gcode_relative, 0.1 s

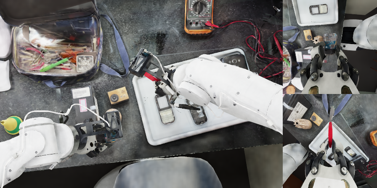R 409 -55 144, 24 37 -90, 79 -61 -4, 10. L 264 110 153, 5 -53 -85, -100 -9 0, 35. Camera 192 17 1148, 18 -2 -98, -11 -99 0

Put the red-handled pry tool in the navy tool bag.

T1 G91 G1 X4.3 Y10.8 Z0.4 A0.2 B-0.5 C1.2 S3.3
T2 G91 G1 X0.0 Y0.0 Z0.0 A0.0 B0.0 C0.0 S28.7
